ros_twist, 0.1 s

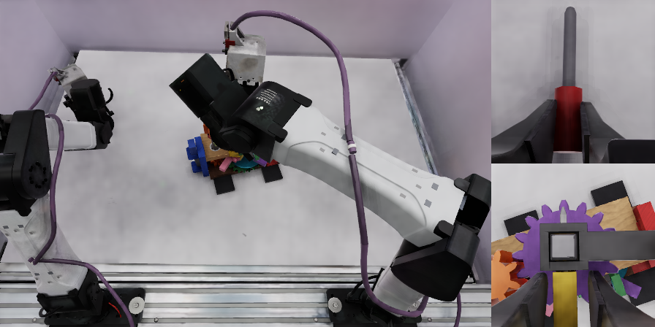R 348 5 250, 83 -5 -56, -6 -100 0, 25. L 508 429 43, 71 59 -38, 64 -77 2, 15. Camera -2 3 704, 46 -3 -89, 0 -100 3

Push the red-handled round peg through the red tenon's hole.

right_twist: {linear: {x: -0.063, y: 0.004, z: 0.044}, angular: {x: -0.02, y: 0.06, z: 0.16}}
right_gripper: {position: 0.025}
left_twist: {linear: {x: -0.070, y: -0.081, z: 0.023}, angular: {x: -0.11, y: -0.10, z: -0.08}}
left_gripper: {position: 0.000}
